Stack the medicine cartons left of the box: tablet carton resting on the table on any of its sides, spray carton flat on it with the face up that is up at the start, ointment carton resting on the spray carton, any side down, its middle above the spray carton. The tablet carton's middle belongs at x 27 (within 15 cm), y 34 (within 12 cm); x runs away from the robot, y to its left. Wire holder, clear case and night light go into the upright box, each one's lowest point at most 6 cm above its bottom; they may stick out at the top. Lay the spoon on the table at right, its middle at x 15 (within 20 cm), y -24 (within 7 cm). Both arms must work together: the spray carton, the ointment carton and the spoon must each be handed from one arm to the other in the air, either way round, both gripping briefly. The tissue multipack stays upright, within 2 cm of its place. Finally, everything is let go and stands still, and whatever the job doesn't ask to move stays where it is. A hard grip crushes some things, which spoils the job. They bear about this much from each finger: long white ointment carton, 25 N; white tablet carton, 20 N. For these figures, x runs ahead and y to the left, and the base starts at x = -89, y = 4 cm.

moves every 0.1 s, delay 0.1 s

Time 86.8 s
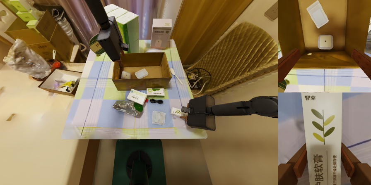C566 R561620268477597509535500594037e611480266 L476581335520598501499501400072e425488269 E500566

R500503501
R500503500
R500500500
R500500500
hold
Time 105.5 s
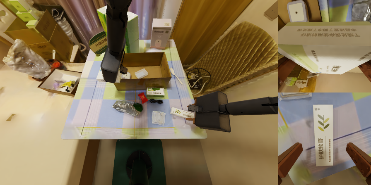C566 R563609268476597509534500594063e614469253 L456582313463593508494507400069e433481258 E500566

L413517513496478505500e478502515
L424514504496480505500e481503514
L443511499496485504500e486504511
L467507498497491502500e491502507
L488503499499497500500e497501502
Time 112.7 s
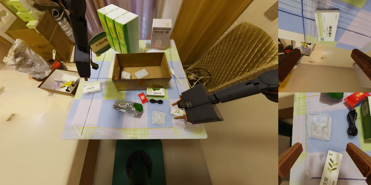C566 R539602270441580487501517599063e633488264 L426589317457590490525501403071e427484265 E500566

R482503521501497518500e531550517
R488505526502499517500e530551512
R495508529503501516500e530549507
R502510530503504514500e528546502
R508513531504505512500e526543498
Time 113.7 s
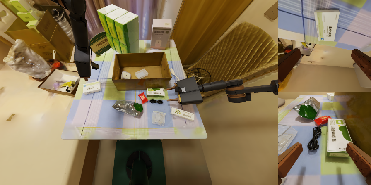C566 R541612297412548502503501600063e658528268 L426589317457590490525501403071e427484265 E500566

R508507508502502502500e505509496
R504503503e502503498
hold
hold
hold
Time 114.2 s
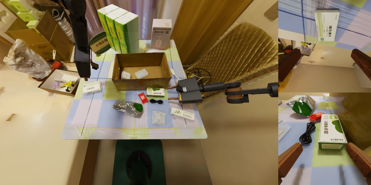C566 R543614299412547504505500600063e660531266 L426589317457590490525501403071e427484265 E500566

hold
hold
hold
R498503503499501500500
R496506506497501499500
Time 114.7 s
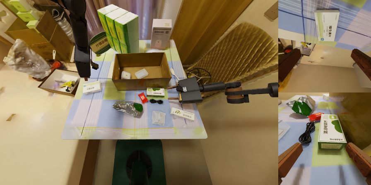C566 R543614299412547505506500600063e659532267 L426588317457590490525501403071e427484265 E500566

R497507507497502499500
R496505506e500510502
R496504503e501512501
R495504502
R496503500
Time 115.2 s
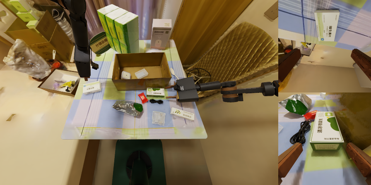C566 R541617302412547505508503600063e658535268 L426588317457590490525501403071e427484265 E500566

R495502500
R495502500
R495502500
R496502500
R496502500e501509500
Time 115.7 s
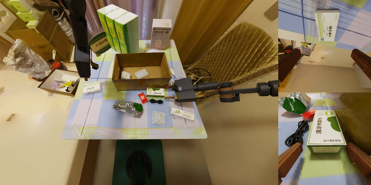C566 R539618302412548505508503600063e657537269 L426588317457590490525501403071e427484265 E500566

R497502500e502509499
R497502500
R497501499
R497501499
R498501500
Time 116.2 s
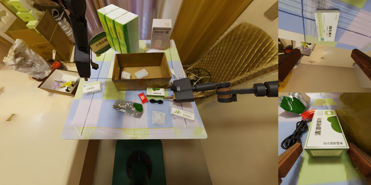C566 R537619302412548506508503600063e657540269 L426588317457590490525501403071e427484265 E500566

R498501500
R498501499
R498501499
R498501500
R498501500
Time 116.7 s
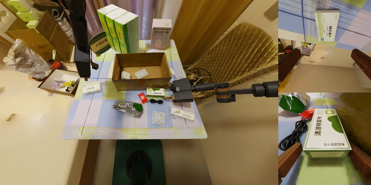C566 R536620302412548505508503600063e657541270 L426588317457590490525501403071e427484265 E500566

R497501500
R498501500
R498501500
R498501500
hold
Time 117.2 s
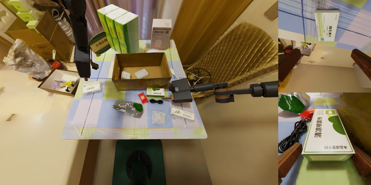C566 R535620302412548505508503600063e656542270 L426588317457590490525501403071e427484265 E500566

hold
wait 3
R500500500499500500494
R500500500499500500494
R499501499500500500488
R500500500500500500488
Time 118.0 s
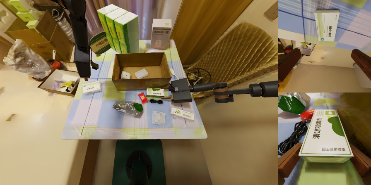C566 R535620302412548505508503600054e656542270 L426588317457590490525501403071e427484265 E500566

R500500500500500500488
R500500500500500500488
R500500500500500500488
R500500500500500500494
R500500500500500500494
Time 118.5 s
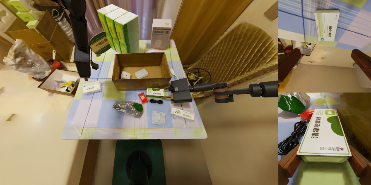C566 R535620302412547505508503600051e656542270 L426588317457590490525501403071e427484265 E500566

R500500500500500500494
R500500500500500500504
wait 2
R500497499
R500494499
R500488497
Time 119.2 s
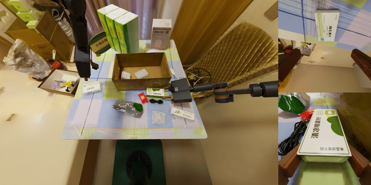C566 R534619302412547505508503600052e656541270 L426589317457590490525501403071e427484265 E500566

R499483494
R500488496
R500496499
hold
hold
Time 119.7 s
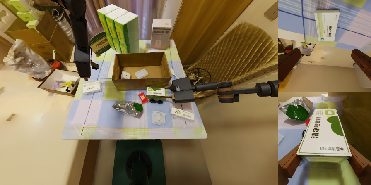C566 R534614300412547505507503600052e657535269 L426589317457590490525501403071e427484265 E500566

hold
R501481500
R501460500
R500451501
R500452501
R500453501
R500453501
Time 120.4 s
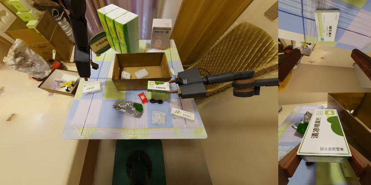C566 R534592300412547505508504600052e657520266 L426589317457590490525501403071e427484265 E500566

R500472501
R500492501
hold
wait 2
R495500498499500499500e497499503
R483500494499500496500e487495509
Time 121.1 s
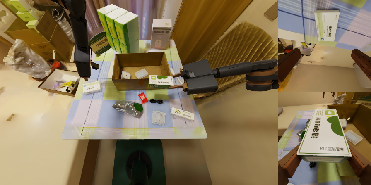C566 R534584300412548506508504600052e654510265 L426589317457590490525501403071e427484265 E500566

R468499488499499493500e474489517
R456496482499500490500e463483521
R451494478500501490500e456480521
R452491475502501492500e454479518
R457491476503502494500e456481514
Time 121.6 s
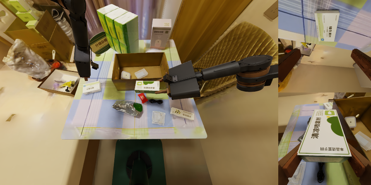C566 R513583292422562508512503599052e639503273 L426589317457590490525501403071e427484265 E500566

R466491479503502496500e464484509
R479494488503501498500e476489504
R492498495e490496502
R498500498
hold
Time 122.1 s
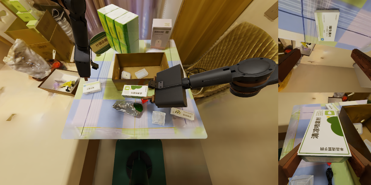C566 R503581286424565511514500599052e627498276 L426589317457590490525501403071e427483264 E500566

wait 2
L500480500
L500460500
L501452501
L501452501
L500452501
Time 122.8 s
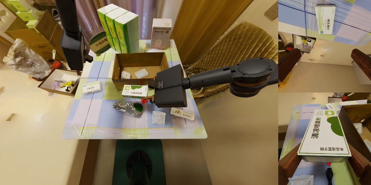C566 R503581286424565511514500599052e627498276 L426571316456589489525500403071e425478260 E500566

L500453501
L500453502
L501453501
L501473501
L500493501
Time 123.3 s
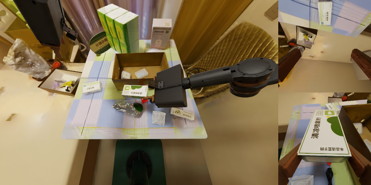C566 R503581286424565511514500599052e627498276 L426548317457590490525501403071e424474256 E500566

hold
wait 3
L502504500499501499500e498500501
L506514500498504494500e492501504
L513527499496507488500e484500506
L520537496494510483500e477502510
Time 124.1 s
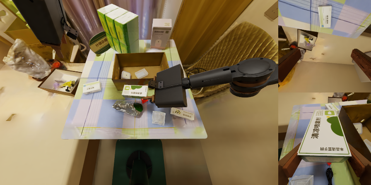C566 R503581286424565511514500599052e627498276 L429554317464593489519496402071e419474257 E500566

L529544492493512479500e471504513
L537545486493513474500e465506514
L545543480494512471500e459508515
L550536475495510469500e456511515
L553527472497509468500e454514514
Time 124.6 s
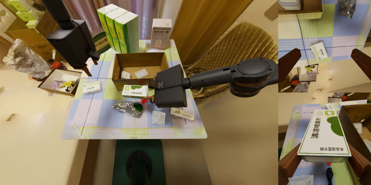C566 R503581286424565511514500599052e627498276 L451577309509598483490484402071e402477263 E500566

L552516471498506469500e453516512
L549505470499504470500e454519510
L543496472500501472500e455520508
L536489476500498475500e458520505
L528486480501497479500e463520503
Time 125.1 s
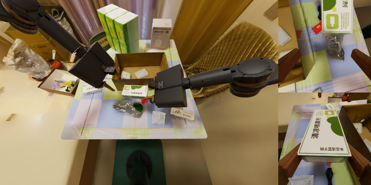C566 R503581286424565511514500599052e627498276 L476579295557580482478494403071e379486268 E500566

L521486483501497483500e467518501
L514487487501497486500e474516500
L508490492501497490500e480512499
L504494495500498495500e488507499
L502497498e496503500
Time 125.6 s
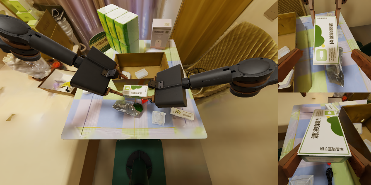C566 R503581286424565511514500599052e627498276 L483574289574565486482501402071e367492269 E500566

hold
hold
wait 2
R497495500
R494490500
R493488501500501500500
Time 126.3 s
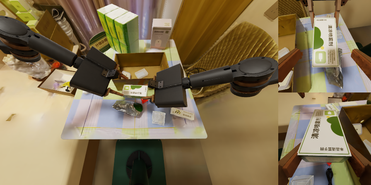C566 R502579286424565511514500599052e626496275 L484573289575565486482500402071e366493269 E500566

R493489501
R494487500
R495485500
R495485501
R495485500
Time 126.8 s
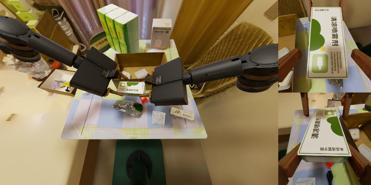C566 R499572286424564511515500599052e622489272 L484573289575565486482500402071e366493269 E500566

R497491500
R499497501
hold
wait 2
L500500500500500500495
L500500500500500500495
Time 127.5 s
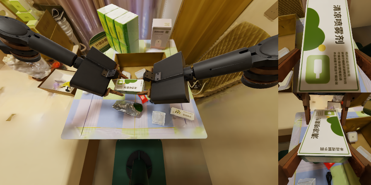C566 R498569286424564512515499599052e621486270 L484573289575565486482500402070e366493269 E500566

L500500500500500500490
L500500500500500500490
L500500500500500500490
L500500500500500500490
L500500500500500500490
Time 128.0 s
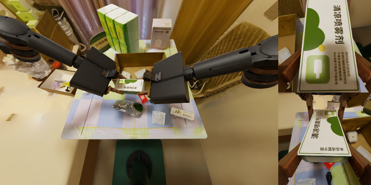C566 R498569287424564512516500599052e621486270 L484573289575565486481500402053e366493269 E500566

L500500500500500500490
L499500500500500500490
L500500500500500500490
L500500500500500500505
hold
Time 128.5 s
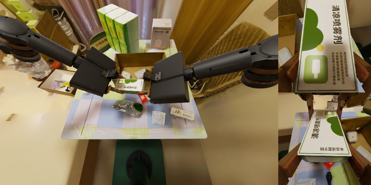C566 R498569287424564512516500599052e621486270 L484573289575565486481500402052e366493269 E500566

hold
hold
hold
hold
R500500500500500500515
R500500499500500500515
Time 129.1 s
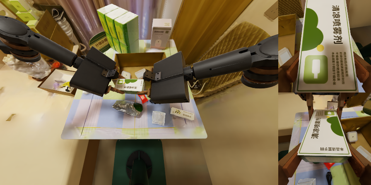C566 R498569287424564512515500599057e621485269 L484573289575565486482500402052e366493269 E500566

R500500500500501500509
hold
R512490498
R523480496
R528476497
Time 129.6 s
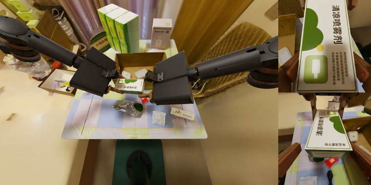C566 R502565285424564511515500599066e624482266 L483573289575565486482500402052e366493269 E500566

R528476498
R516486500
R505496501
hold
hold
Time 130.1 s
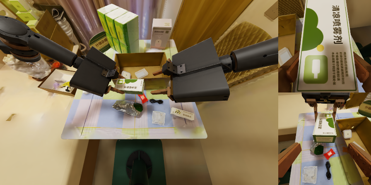C566 R510559284424564512515499599066e630476256 L484573289575565486482500402052e365493269 E500566

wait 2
L495502504501499501500e498499498
L482507514502496503500e493496494
L464513526502493505500e487493489
L448516535502490506500e481491484
L434517538503488507500e477490479
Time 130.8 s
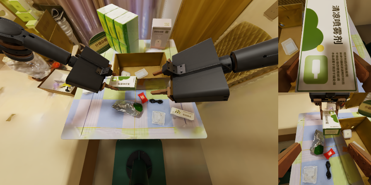C566 R510559284424564513516499599066e630476256 L470579299571570495491502400052e360491265 E500566

L424517536502486507500e474490476
L420517530501486507500e472492474
L421516521500486506500e472495474
L427515512499487504500e473497474
L437513504498489502500e476499477
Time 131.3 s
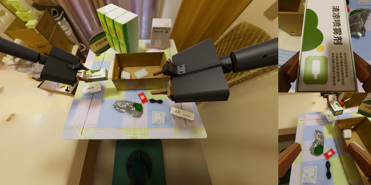C566 R510559284424564513516499599066e630476256 L429588313561578512516503401052e348488253 E500566

L449512499498491501500e479501481
L464509497498493500500e484502485
L480505498499496500500e491502491
L493501499e497501497
hold
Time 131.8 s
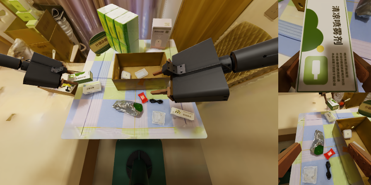C566 R509559284424564512515499599066e630476256 L412593312559579516526500403052e340489247 E500566

hold
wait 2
L500513501e497510507
L501540502e491530518
L501560499e487545525
L500552496e489539519
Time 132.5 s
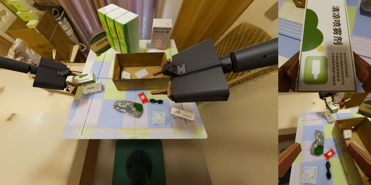C566 R510559284424564513516499599066e630476256 L412606313559579517525502403052e338495250 E500566

L500525496e495519508
L500505498
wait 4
L500501500
L500502500
L500503500
L500503500
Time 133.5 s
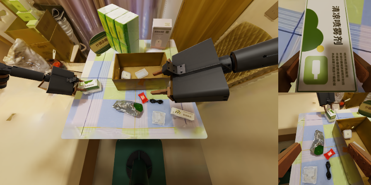C566 R510559284424564513516499599066e630476256 L412613312559579516525501403052e335503254 E500566

L500503500
L500503500
L500503500
L500503500
L500502500
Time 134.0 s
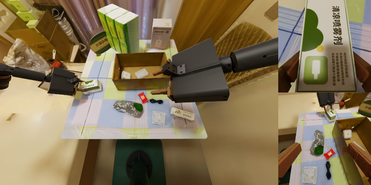C566 R510559284424564513516499599066e630476256 L412614312559579516525501403052e335504255 E500566

L500502500
L500503500
L500503500
L500500500
L500500500
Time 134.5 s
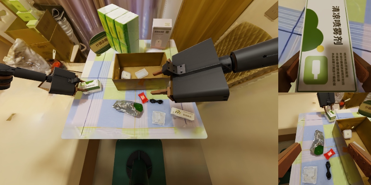C566 R510559284424564513516499599066e630476256 L413615312559579516525501403052e335505255 E500566

hold
hold
L500500500500500500514
L500500500500500500511
L500500500500500500505
hold
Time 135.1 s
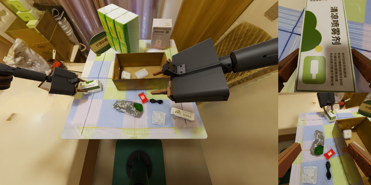C566 R510559284424564513516499599066e630476256 L413615312559579516525501403063e335503253 E500566

L486481496
L471463492
L480460498
L495466502
L500470501
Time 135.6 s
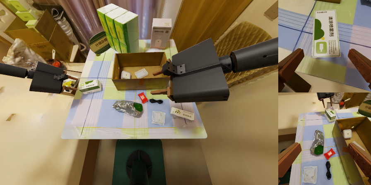C566 R509559284424564512515499599066e630476256 L405601310559579516526500403063e334495245 E500566

L499471501
L499483501
L500495501
hold
hold
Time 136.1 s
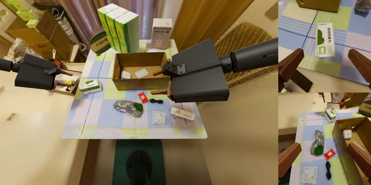C566 R510559284424564512516499599066e630476256 L405593310559579517525501403063e336489242 E500566

R504506500500500498500e499499499
R518522501500502495500e501499498
R535542501499504490500e503501498
R551558496497505486500e505502498
R564565492498506484500e507503498
R571566484497507484500e509504497
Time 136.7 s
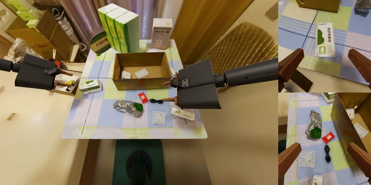C566 R531583283440578516523498597066e632477255 L405593310559579517525501403063e336489242 E500566

R574562476495506484500e509505497
R572554471494505484500e509504497
R564544468495505486500e509505497
R553534467495505490500e509505497
R539523474496503493500e507503497
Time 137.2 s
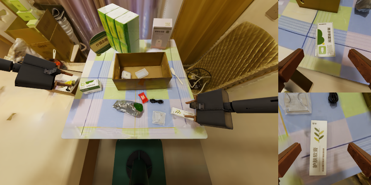C566 R566610268464592513531499595066e636479254 L405593310559579517525501403063e336489242 E500566

R523512485497502495500e504502498
R508504494e501501499
R501501498
hold
hold
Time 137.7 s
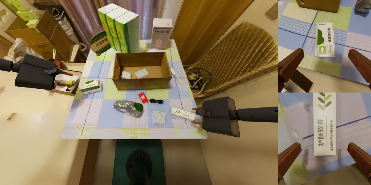C566 R572613264468594511533500594066e637480254 L405593310559579517525501403063e336489242 E500566

hold
R499503501500500500484 L500500500500500500489
R497505502500500499484 L500500501500500500489
R497505501499500499491 L500499500500500500495
R498505500
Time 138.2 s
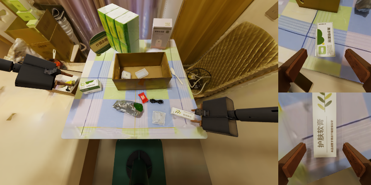C566 R571614265469594511533500594052e637481255 L405594310559579516525501403053e336490242 E500566

R499505501
R498505500
R498505500
R499504500
R499504501
